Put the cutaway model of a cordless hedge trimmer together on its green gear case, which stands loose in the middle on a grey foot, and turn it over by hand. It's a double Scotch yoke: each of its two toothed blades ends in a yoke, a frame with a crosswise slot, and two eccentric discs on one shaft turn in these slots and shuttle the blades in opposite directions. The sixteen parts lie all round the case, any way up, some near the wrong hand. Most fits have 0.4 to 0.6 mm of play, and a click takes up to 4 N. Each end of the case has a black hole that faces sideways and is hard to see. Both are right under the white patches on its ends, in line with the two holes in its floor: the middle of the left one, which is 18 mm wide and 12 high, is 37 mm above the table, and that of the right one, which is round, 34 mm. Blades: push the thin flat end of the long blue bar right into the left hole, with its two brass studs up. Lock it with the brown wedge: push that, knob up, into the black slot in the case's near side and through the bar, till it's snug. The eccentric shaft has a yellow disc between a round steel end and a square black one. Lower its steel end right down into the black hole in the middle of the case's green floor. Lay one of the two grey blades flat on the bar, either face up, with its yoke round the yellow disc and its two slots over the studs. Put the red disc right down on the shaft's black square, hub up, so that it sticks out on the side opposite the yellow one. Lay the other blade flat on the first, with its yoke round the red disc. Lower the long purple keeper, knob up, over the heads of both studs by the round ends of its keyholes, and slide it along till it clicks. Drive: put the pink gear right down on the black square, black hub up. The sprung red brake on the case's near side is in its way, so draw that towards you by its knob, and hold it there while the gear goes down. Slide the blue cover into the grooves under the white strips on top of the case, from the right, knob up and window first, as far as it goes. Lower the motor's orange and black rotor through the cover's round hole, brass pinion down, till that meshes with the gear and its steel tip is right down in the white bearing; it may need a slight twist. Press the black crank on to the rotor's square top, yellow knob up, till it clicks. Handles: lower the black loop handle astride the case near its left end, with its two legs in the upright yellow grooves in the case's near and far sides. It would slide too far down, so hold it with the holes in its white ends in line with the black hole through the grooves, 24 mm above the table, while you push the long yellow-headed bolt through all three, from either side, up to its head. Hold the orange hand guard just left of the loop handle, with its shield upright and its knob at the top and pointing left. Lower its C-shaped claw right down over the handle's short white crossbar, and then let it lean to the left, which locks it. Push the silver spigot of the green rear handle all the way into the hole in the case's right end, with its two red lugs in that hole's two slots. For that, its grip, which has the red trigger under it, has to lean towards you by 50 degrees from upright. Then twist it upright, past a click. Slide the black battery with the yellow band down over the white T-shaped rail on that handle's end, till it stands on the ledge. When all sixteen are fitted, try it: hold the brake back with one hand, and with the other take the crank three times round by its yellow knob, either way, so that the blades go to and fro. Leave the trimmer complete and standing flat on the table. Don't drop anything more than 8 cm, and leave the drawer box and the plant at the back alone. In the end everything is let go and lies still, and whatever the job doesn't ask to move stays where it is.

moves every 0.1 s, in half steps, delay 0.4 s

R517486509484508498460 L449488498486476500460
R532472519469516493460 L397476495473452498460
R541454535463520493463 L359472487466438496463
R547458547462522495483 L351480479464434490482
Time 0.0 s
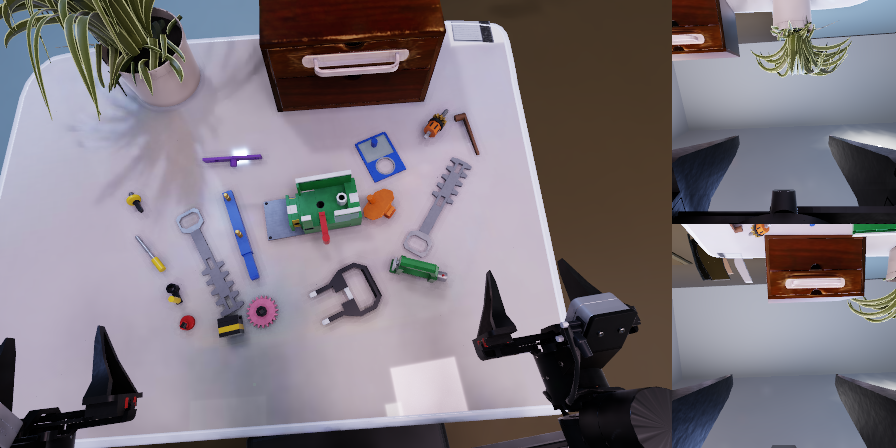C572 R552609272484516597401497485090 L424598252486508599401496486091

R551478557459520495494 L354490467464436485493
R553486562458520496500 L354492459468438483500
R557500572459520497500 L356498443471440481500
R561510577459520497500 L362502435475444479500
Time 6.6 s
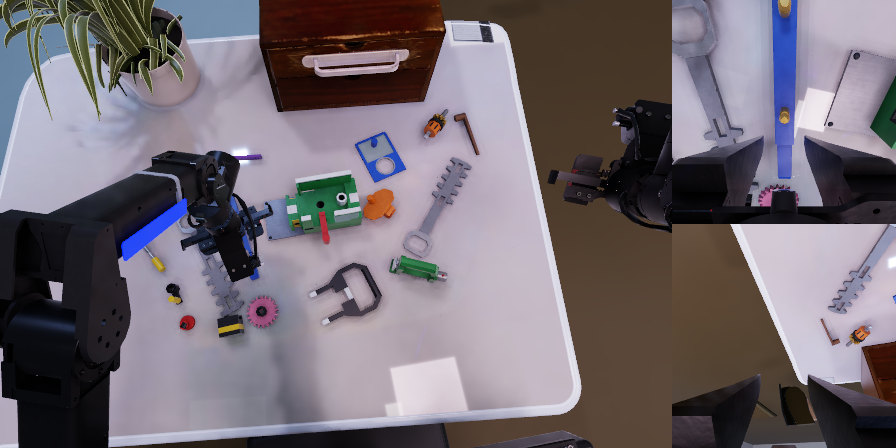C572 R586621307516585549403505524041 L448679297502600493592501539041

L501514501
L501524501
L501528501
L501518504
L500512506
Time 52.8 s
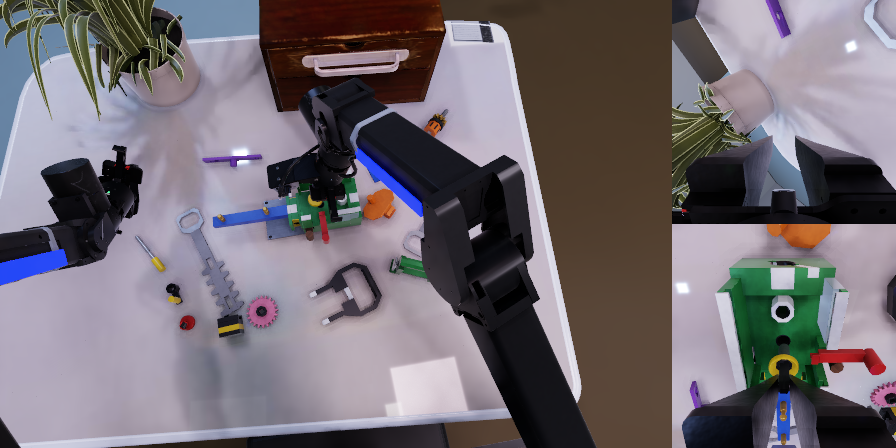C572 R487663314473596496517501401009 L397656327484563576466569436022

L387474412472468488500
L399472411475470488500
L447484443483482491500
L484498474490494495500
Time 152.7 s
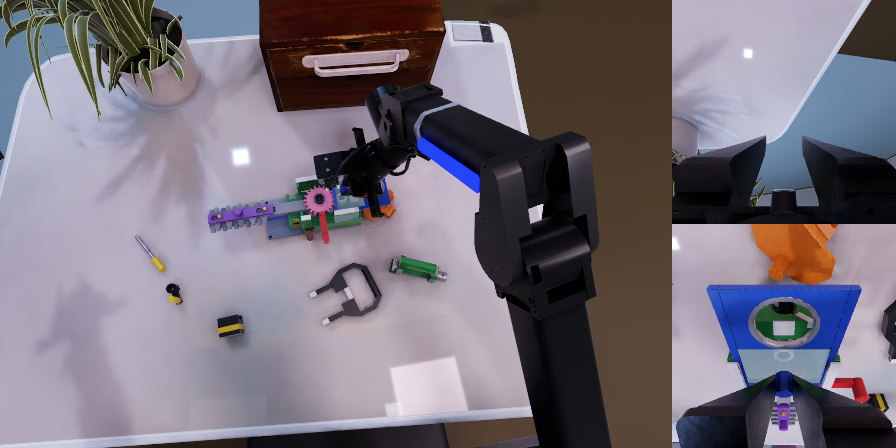C572 R499665316451587492517501401014 L344634317465583543410483459036

R475498496
R475498496
R475498496
R476498495
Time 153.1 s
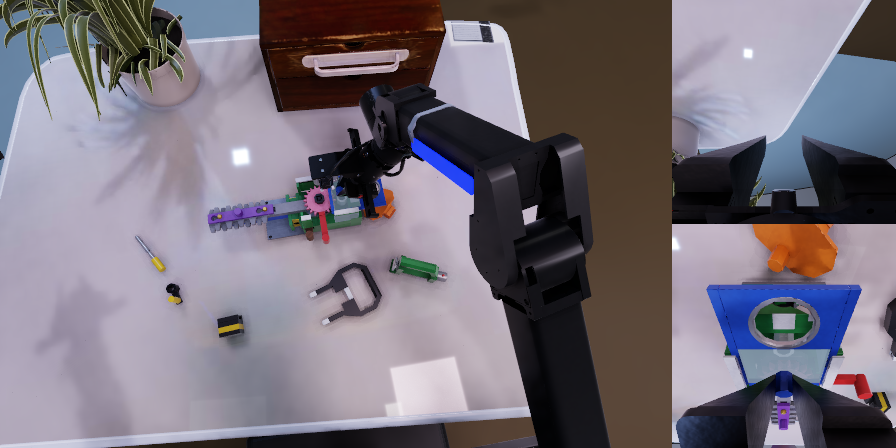C572 R497665316451587492517501401014 L344634317465583543410483459036

R475498496
R475500496
R475500496
R477500496
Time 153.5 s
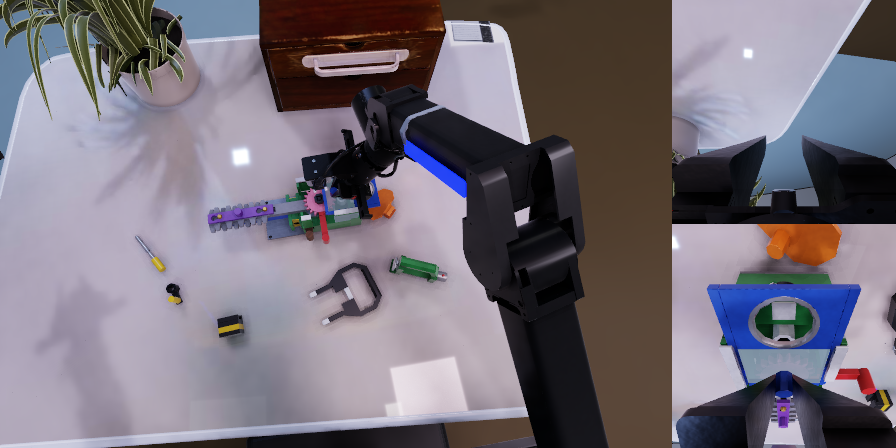C572 R494665316451587492517501401014 L344634317465583543410483459036

R477500496
R479498498
R477500496
R477500496
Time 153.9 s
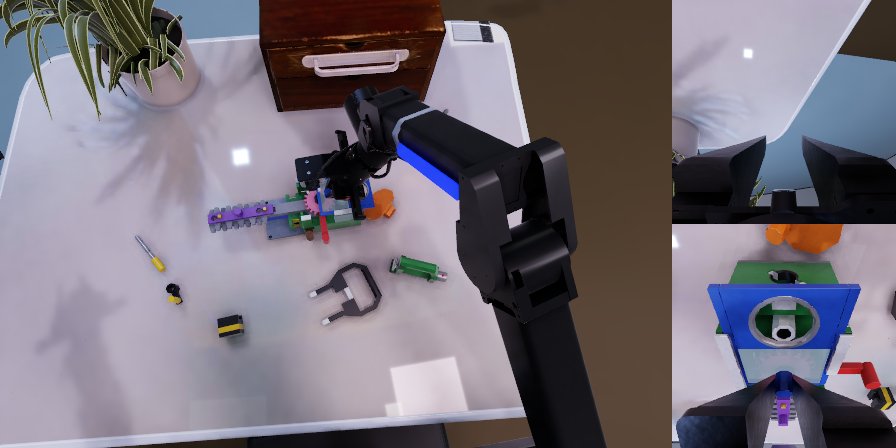C572 R491665315451587492517501401014 L344634317465583543410483459036

R475500496
R475500496
R475500496
R476500495
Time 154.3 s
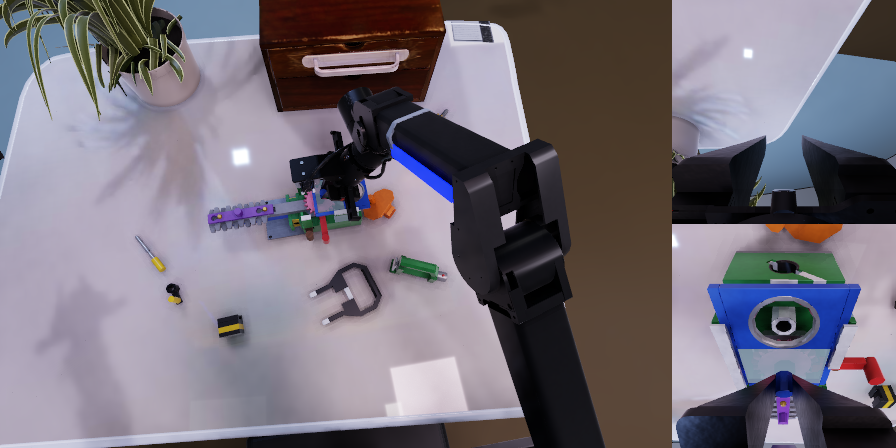C572 R489665315451587492517501401014 L344634317465583543410483459036

R476498495
R476496495500498506500
R479496495498498507500
R476494495498498507500
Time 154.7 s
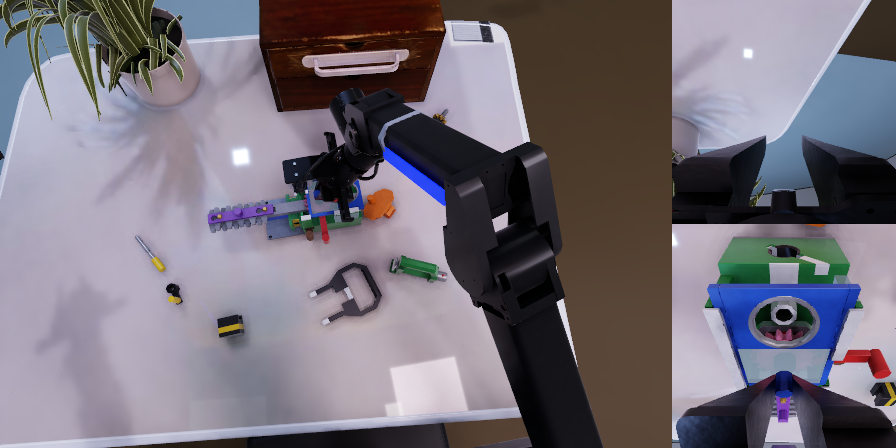C572 R486665314451587492517501401014 L344634317465583543410483459036

R471490492498496510500
R473490492498496510500
R476490492498496510500
R476492492498498510500
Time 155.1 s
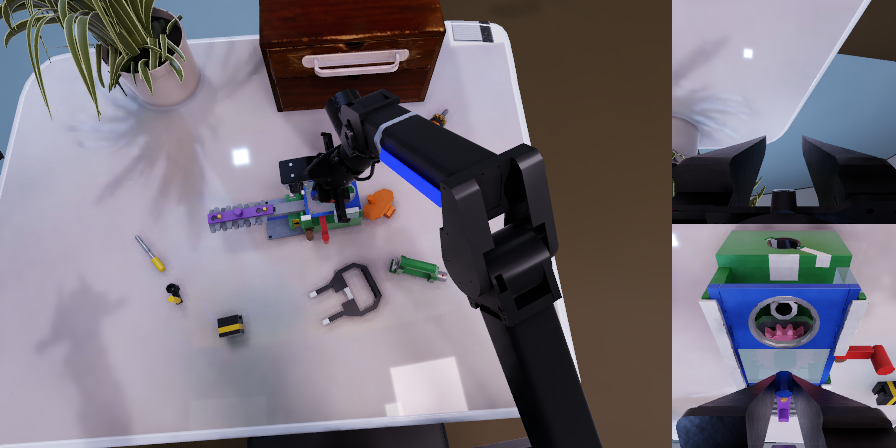C572 R485665314451587492517501401014 L344634317465583543410483459036

R476490492498498510500
R476490492498496510500
R479492492498496507500
R480492494498498507500
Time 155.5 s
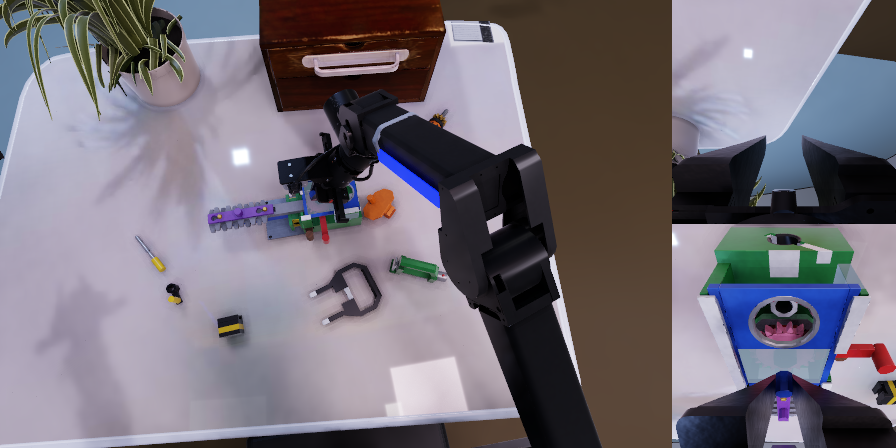C572 R484665314450586492517501401014 L344634317465583543410483459036

R480492494498498507500
R483492494498498507500
R483492494498496507500
R492496497498498504537
R497500500500500500537
R534498509503504486525
R571490529506510478506
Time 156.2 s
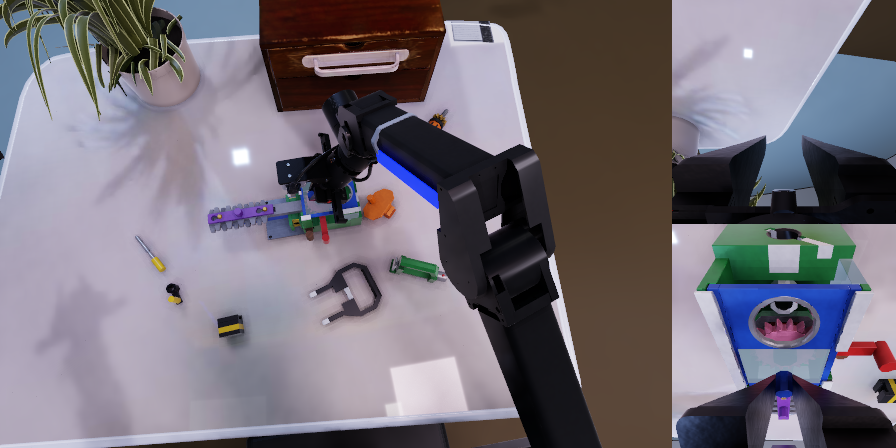C572 R484665314450586492517501401014 L344634317465583543410483459036

R596488550508530468500
R609498560508548459500
R618524579510574449500
R623538590513592447500
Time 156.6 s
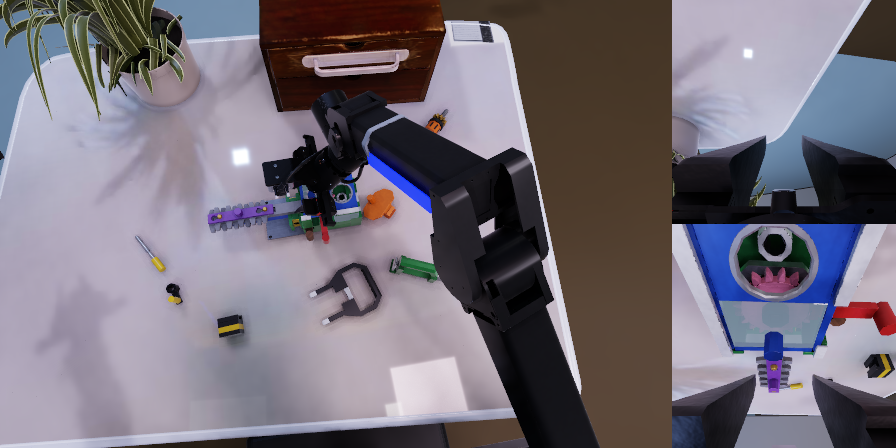C572 R478658311442580488520500402050 L344634317465583543410483459036

R626534596517604451500
R629524596521610458500
R632512596528612465500
R634508593532612470500
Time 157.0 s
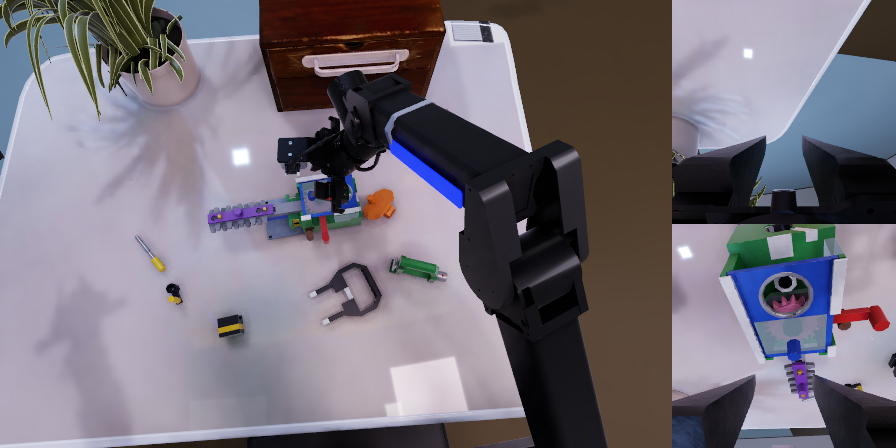C572 R487656320454589506489501401050 L344634317465583543410483459036

R636520592536612477500
R637530593539612483500
R639546589543610490500
R643560579544610491500
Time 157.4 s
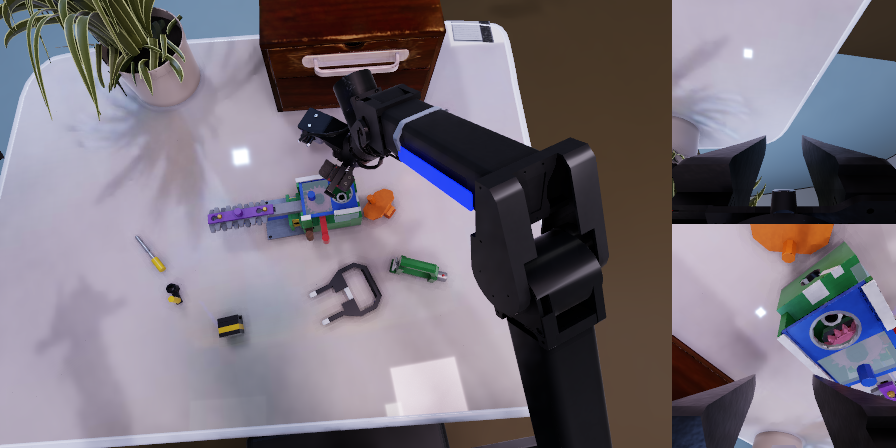C572 R497658332475591532443512419050 L344634317465583543410483459036

R645558569550608494500
R647550560552608497500
R647538545558606500500
R649532533561604503500
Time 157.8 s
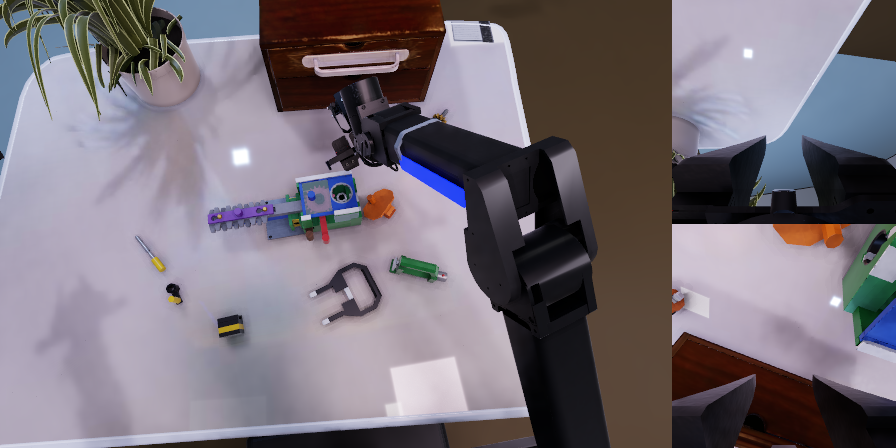C572 R509664348499583555408522466050 L344634317465583543410483459036

R649534527557590502500
R649536530550578500500
R621516518531556492500
R591498500516540485500
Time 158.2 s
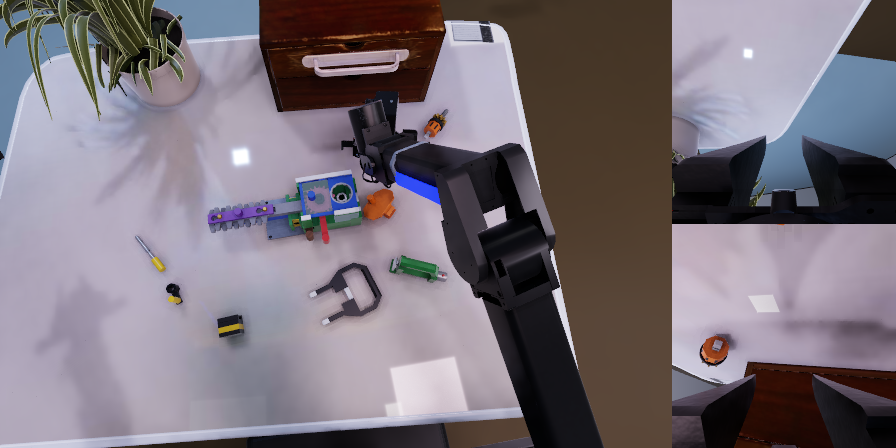C572 R526676359529566569405511529050 L344634317465583543410483459036

R565486491508528482500
R563490488505524482500
R567494484503524480500
R568494485503524480500
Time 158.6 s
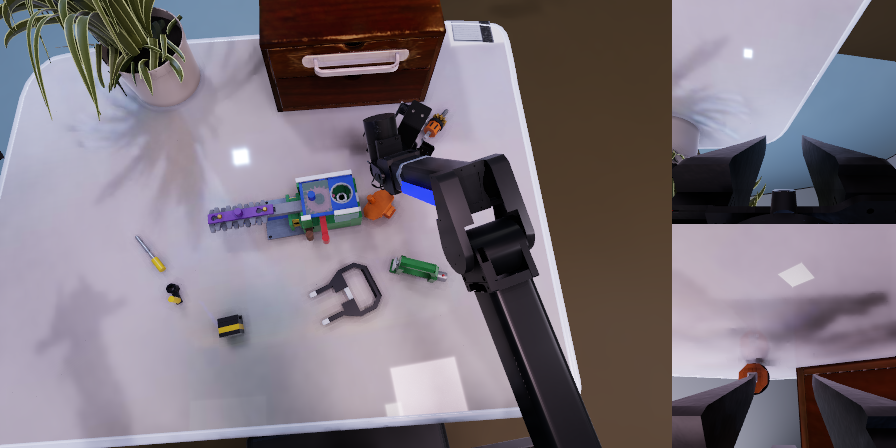C572 R537682365542556572415496552050 L344634317465583543410483459036

R560494488502522482500
R544494489502518484500
R527494491500512489500
R517492495502508493500
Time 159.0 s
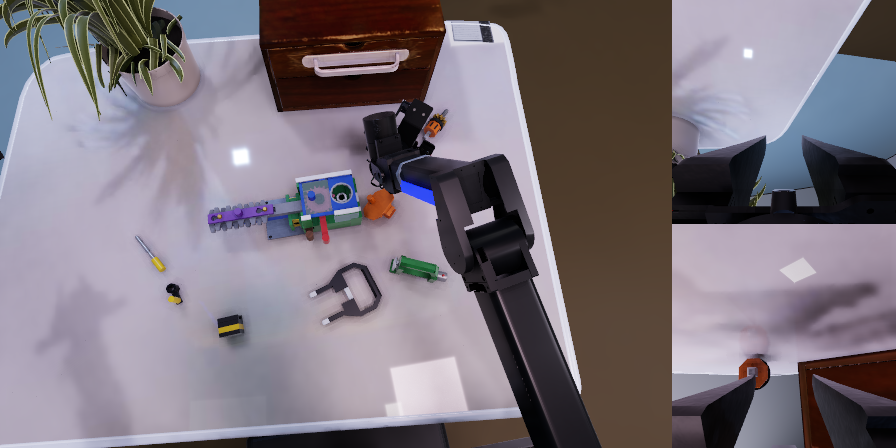C572 R539681365544555571416497554050 L344634317465583543410483459036

R510494496502506496500
R507496499
R504498499
hold
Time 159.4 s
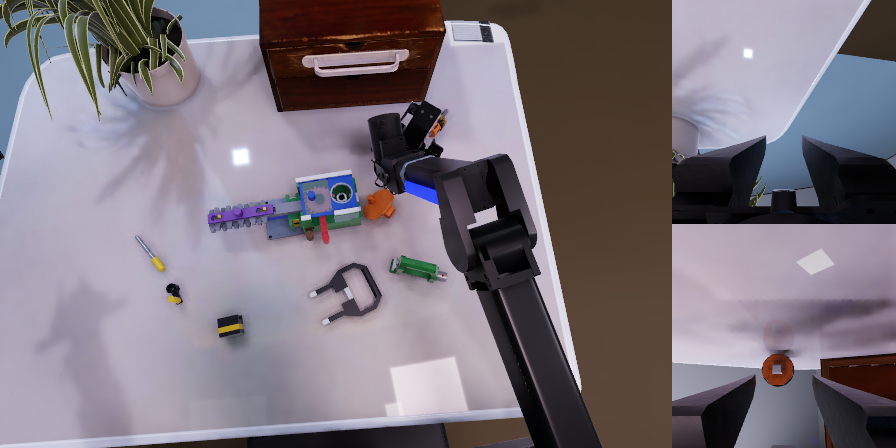C572 R544681364552551568420501560050 L344634317465583543410483459036

hold
R508506512
R514512517
R516516517
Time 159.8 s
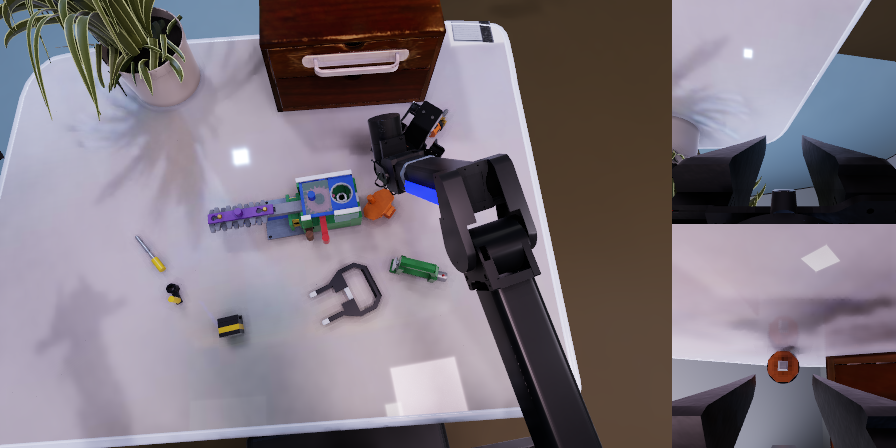C572 R545680364554550568421502561050 L344634317465583543410483459036

R510514510
R503512509
R501510513
R504512513
R505514511
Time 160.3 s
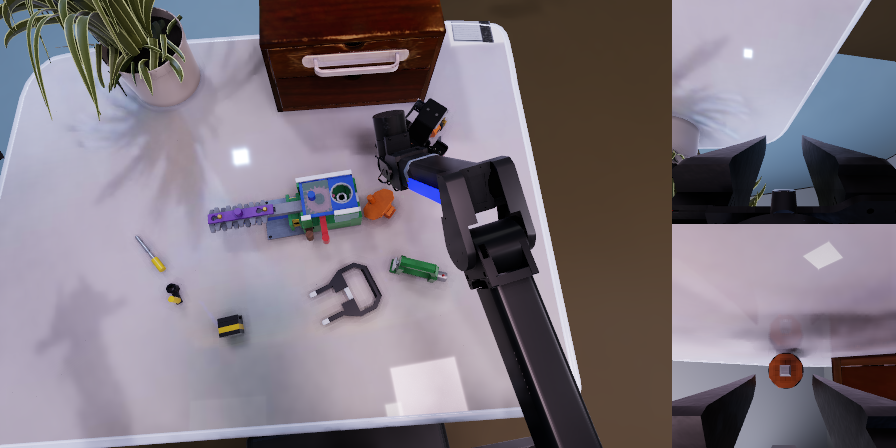C572 R548682366555550567422501563050 L344634317465583543410483459036

R505512511
R503510509
R500508506
R497506503
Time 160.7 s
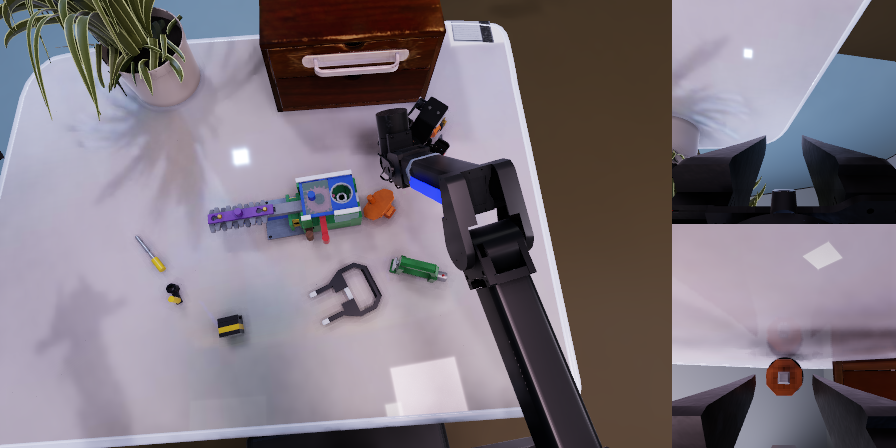C572 R550683369555550567422501563050 L344634317465583543410483459036

R496504501
R496504501
R496504501
R496504501
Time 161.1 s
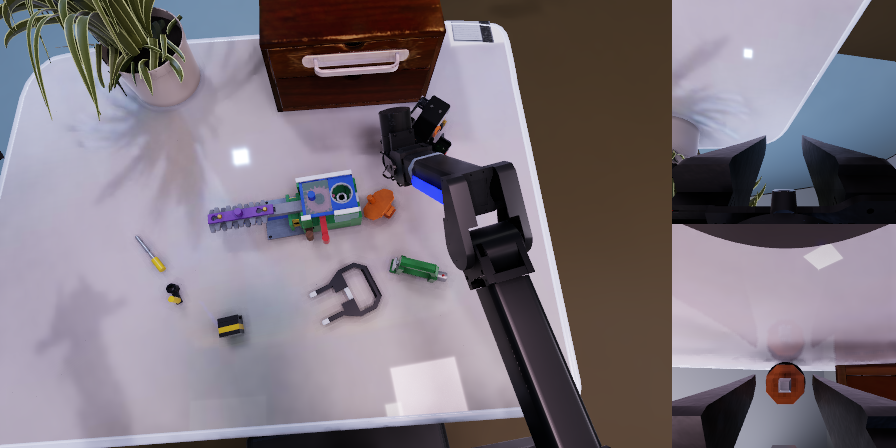C572 R551684370555550567422501563050 L344634317465583543410483459036

R497502500
hold
hold
hold
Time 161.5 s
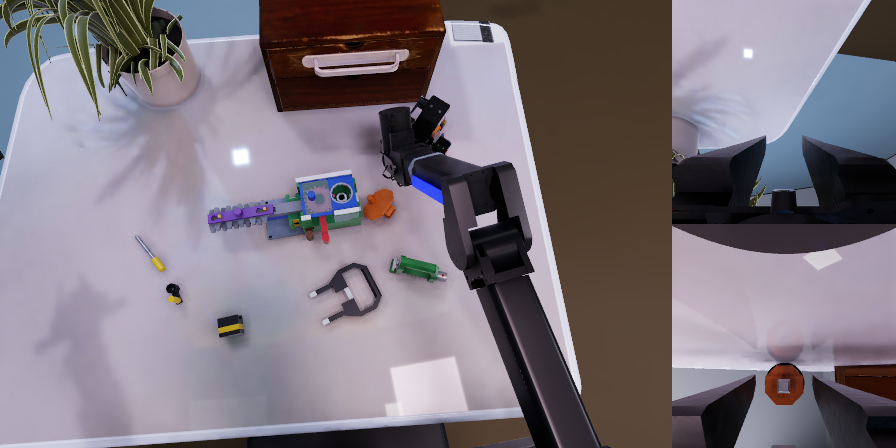C572 R550685370554550567422502562050 L344634317465583543410483459036

R499500499500498500468
R499500499500500500468
R499478501501500499480
R500454503503500500489
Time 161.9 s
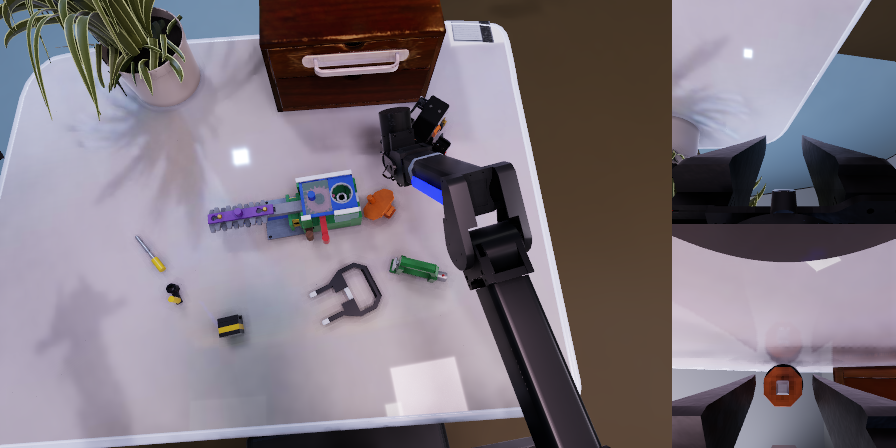C572 R550685370554550567421502562050 L344634317465583543410483459036

R473426509499496520489
R443408515497494538489
R409396503491496563490
R392400481484498576490
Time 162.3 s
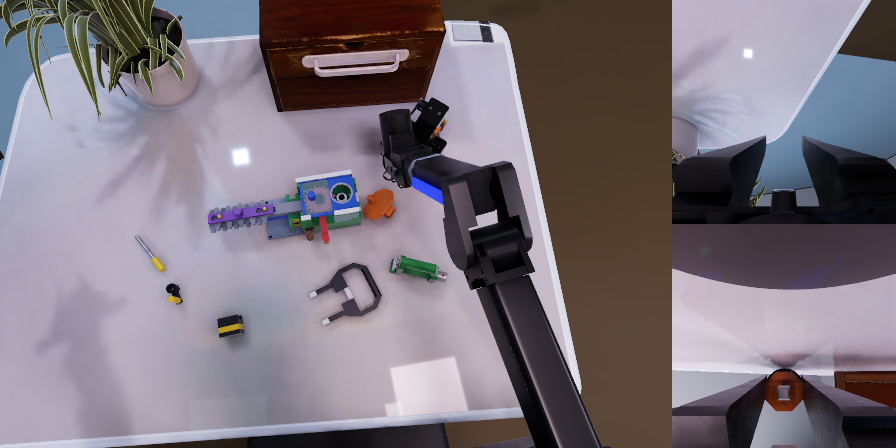C572 R550684368554552567421503561030 L344634317465583543410483459036

R390406450474504580490
R399408433467508575490
R407426409458516575490
R408440397452522575490
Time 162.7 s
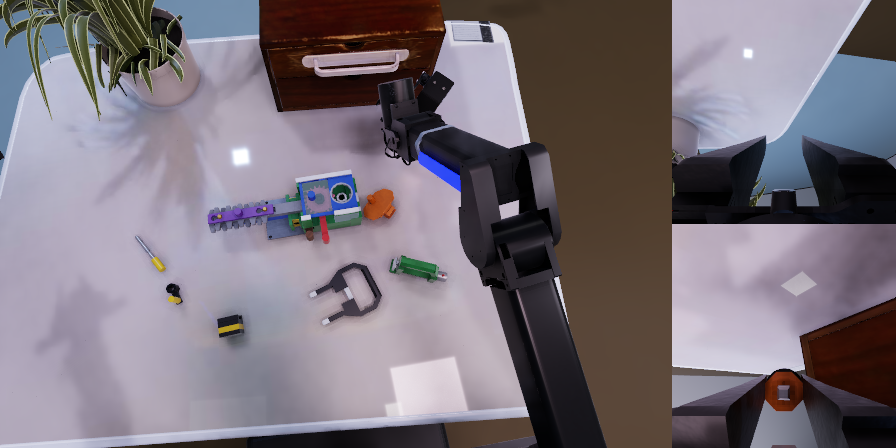C572 R537666369531570565421480558030 L344634317465583543410483459036

R410464387446528571490
R412482380439530566490
R417486377433532560490
R422478379432536556490
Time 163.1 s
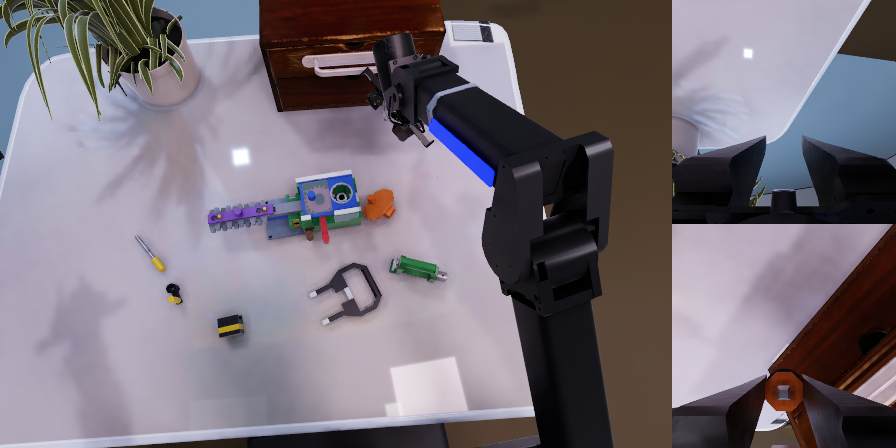C572 R520651356496589545441462571030 L344634317465583543410483459036

R434470395436534546490
R443466408439532538490
R465494440458520523490
R481522465476512512490
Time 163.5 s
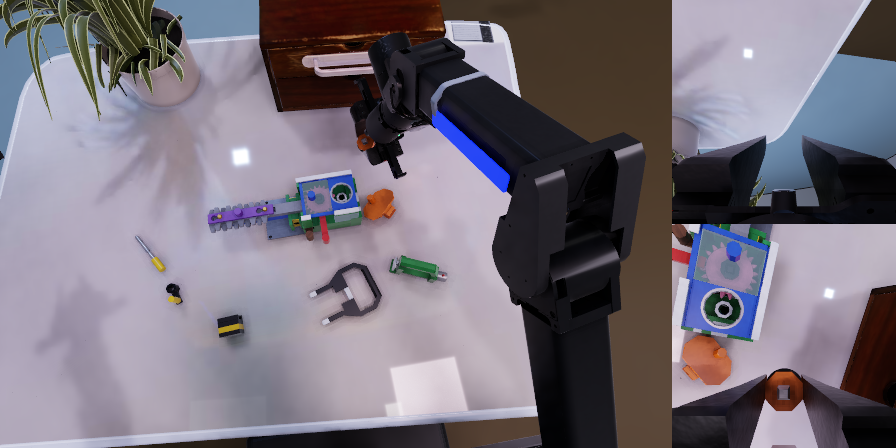C572 R506649335466593512470477593030 L344634317465583543410483459036

R493524487490506504490
R496512493
R496500496
R496496496
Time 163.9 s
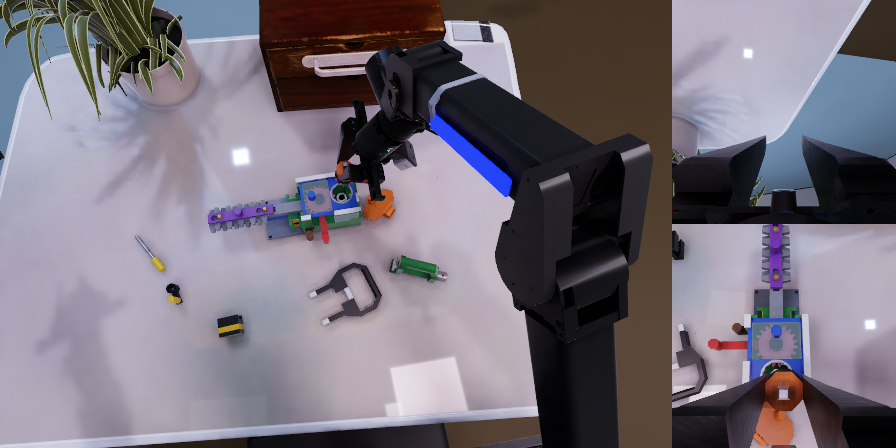C572 R499647324452587494485498599030 L344634317465583543410483459036

R497496494
R497496494
R497496497
R499496499
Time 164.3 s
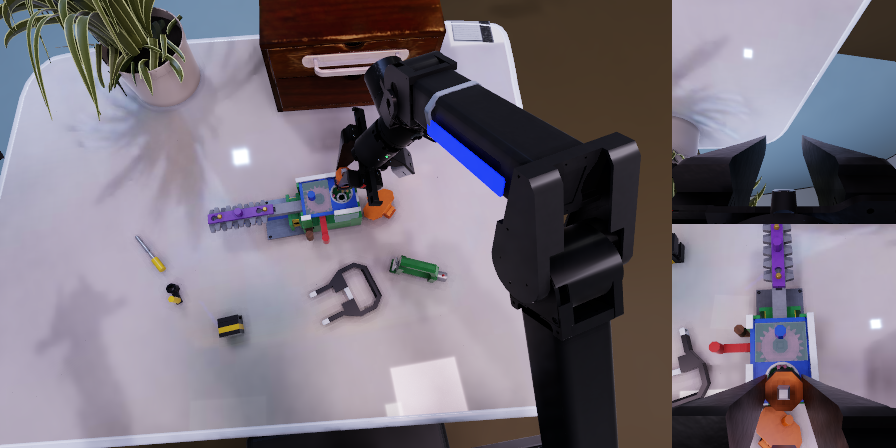C572 R499650323451587493487500599030 L344634317465583543410483459036

R499496499
hold
hold
hold
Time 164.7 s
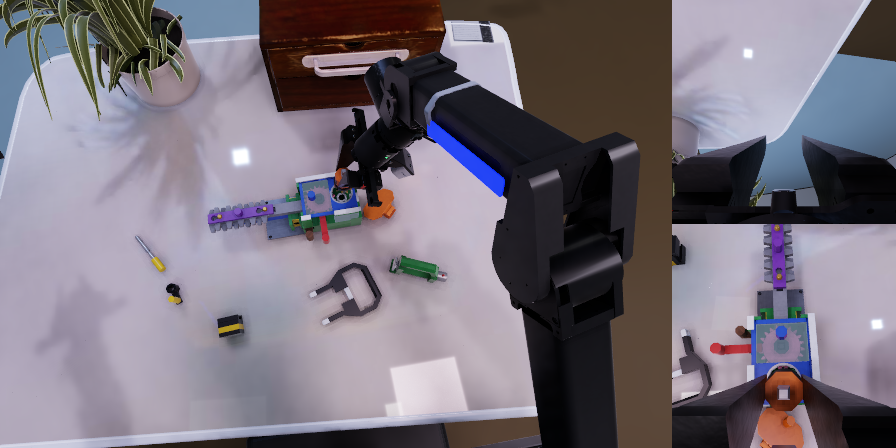C572 R498650322451587493487501599030 L344634317465583543410483459036

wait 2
R500502500
R497502500500500503490
R497510500
R499514499
R500516500
R501518501
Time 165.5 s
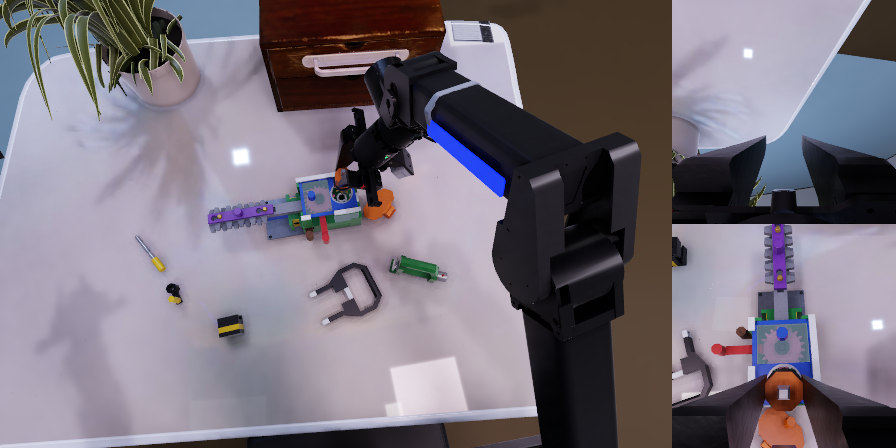C572 R498650322451587492487501599030 L344634317465583543410483459036

R500520503
R501522501
R501524499
R501524499
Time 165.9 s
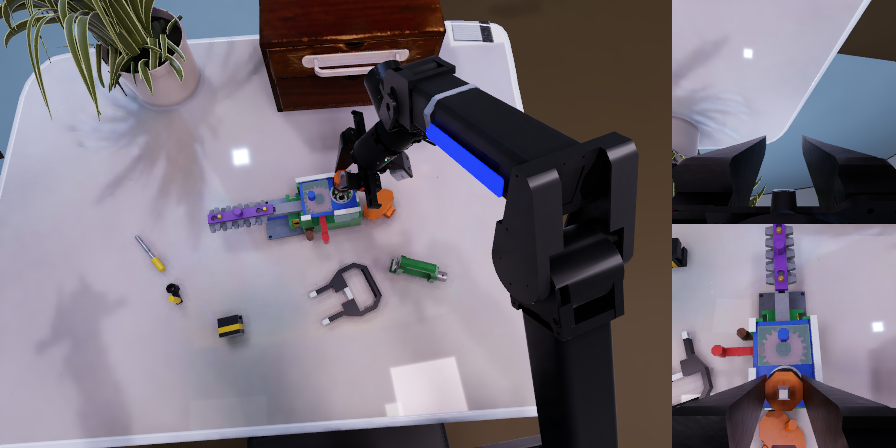C572 R498651322450586492487501599030 L344634317465583543410483459036

R501522499
R503520500
R503516500
R503516500
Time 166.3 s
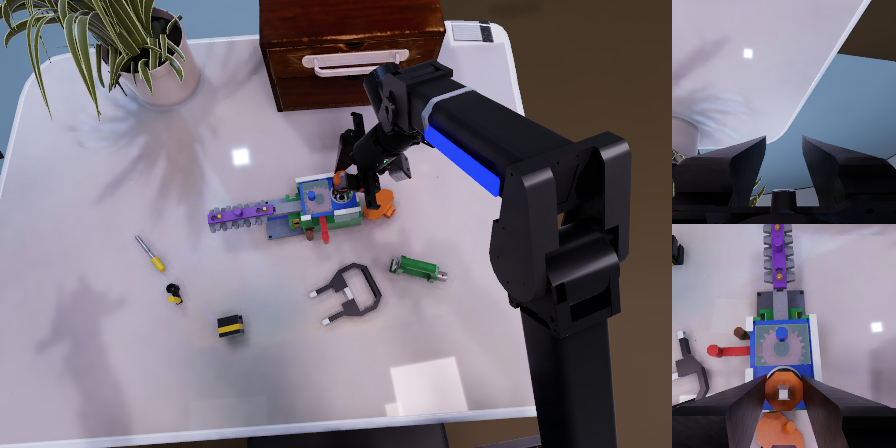C572 R498653322449586493487501599030 L344634317465583543410483459036

R503516500
R503518500
R503520497
R503518500
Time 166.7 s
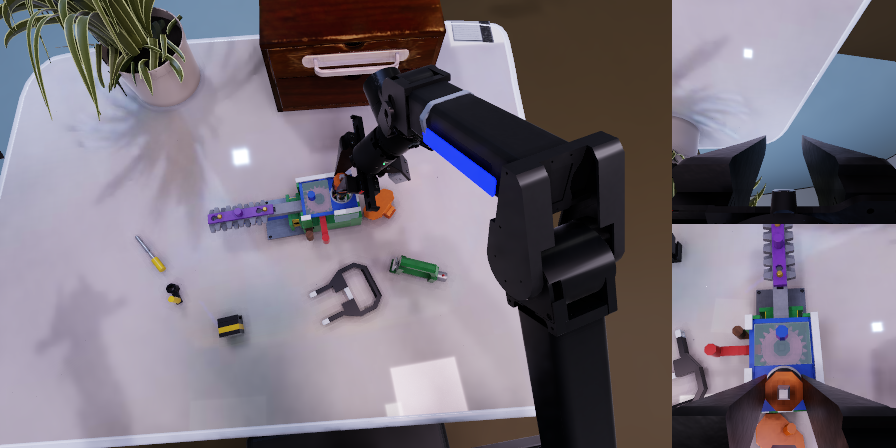C572 R498655322449586493487501599030 L344634317465583543410483459036

R503518500
R503518500
R501516501
R503520500
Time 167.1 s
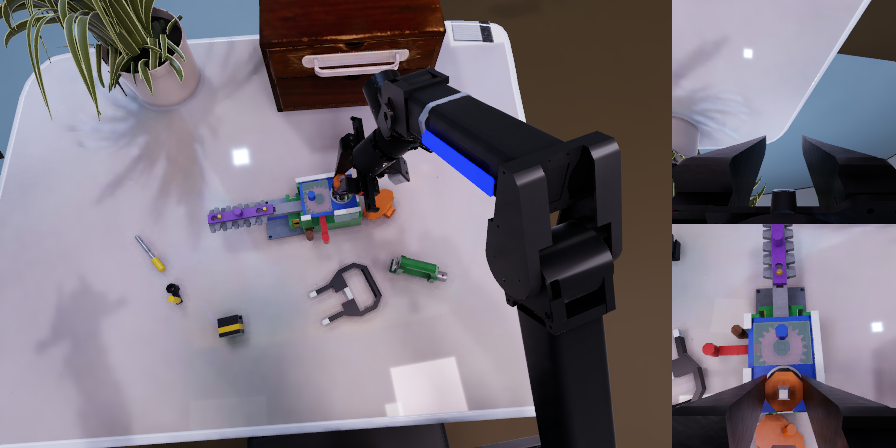C572 R498656322450586493487501599030 L344634317465583543410483459036

R503522500
R503526500
R503526500
R503520500
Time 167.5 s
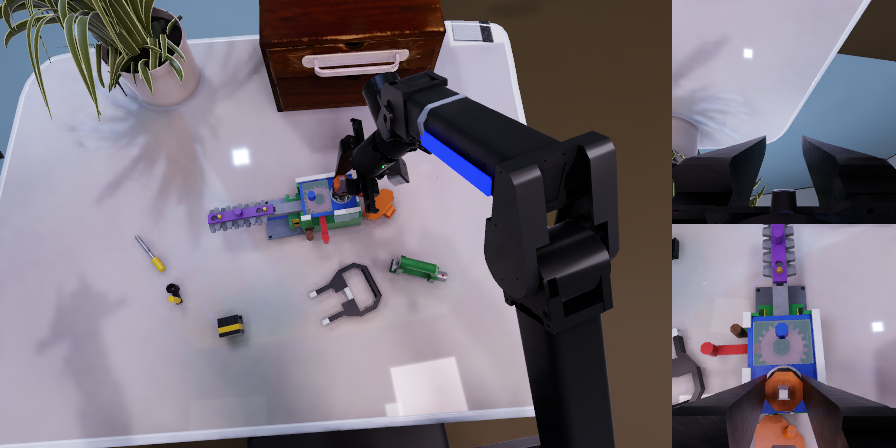C572 R498657322450586493487501599030 L344634317465583543410483459036

R503518500
R503518500
R503522500
R501522501
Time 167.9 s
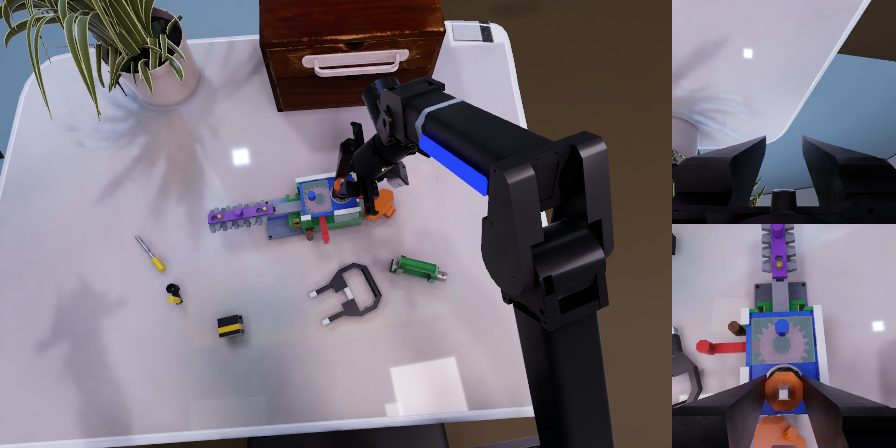C572 R498660322450586493487501599030 L344634317465583543410483459036

R503522500
R506522497499500499490
R506518497
R504516499
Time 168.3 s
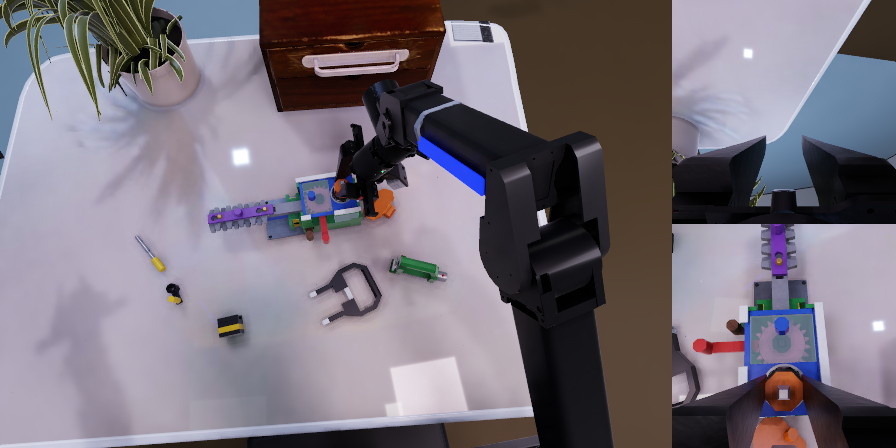C572 R498662322450586493487501599030 L344634317465583543410483459036

R504514499
R506514497
R504514499
R504514499
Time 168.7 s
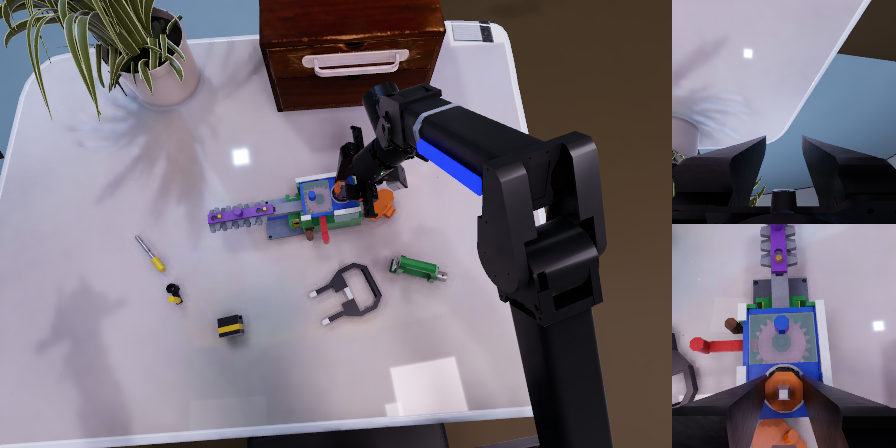C572 R498663322450586493487501599030 L344634317465583543410483459036

R504512499
R500500500500500500490
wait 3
R501504499
R503508500500500497490
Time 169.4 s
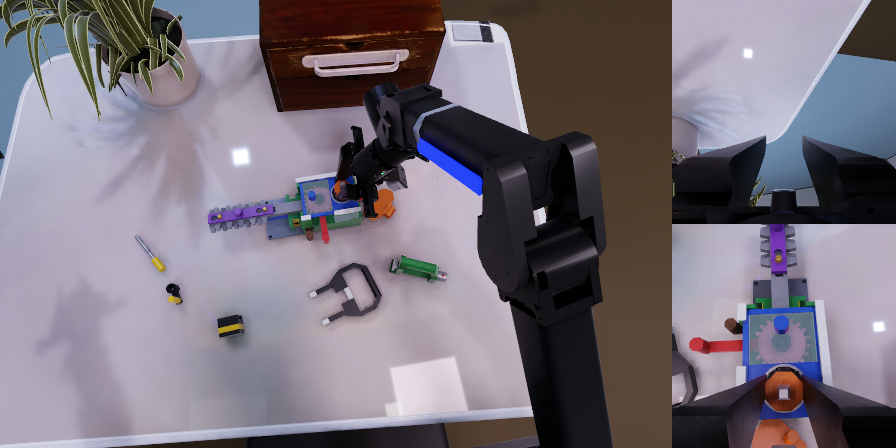C572 R498663322449586492487501599030 L344634317465583543410483459036

R504510499
R506514497499500496490
R506512497
R506512497
R506512497
R506512497
R506512497
R506510497
R506510497
R504510499
R501506499500500497517 L500500500500500500505
R501502499500500500517 L499500501500500500505
R511482500500500500513 L535506478496520484500
R520458503 L568512455492542469500
R546432520508502500500 L593550456484562471500
R564416536514504500500 L597584469479574484500
R590414555527510499500 L608612475478580491500
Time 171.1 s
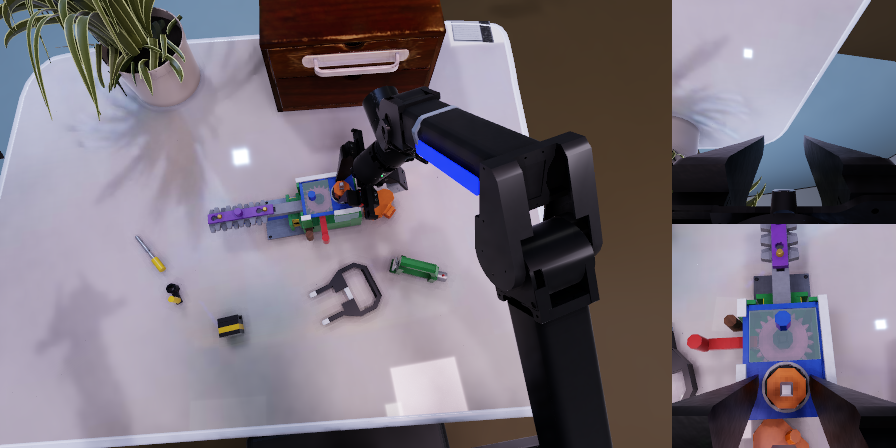C572 R498665322450586492487502599045 L345634317466584543409484461040

R604416564534512498500 L613616474478582491500
R614414569540514496500 L609610466483582491500
R617412566543514493500 L610604459486582488500
R619412556543514490500 L612596450491584484500
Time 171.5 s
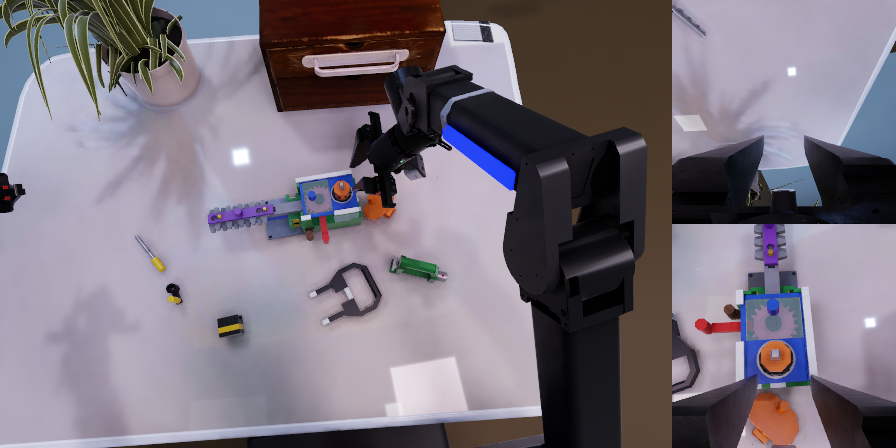C572 R509652327450586500491495599046 L362647309498592540400496503040

R620410549543514487500 L612588441493588484500
R616410539541514486500 L600566436498590486500
R612412532539514486500 L588548433499592487500
R567442519526508489500 L571528433505592487500
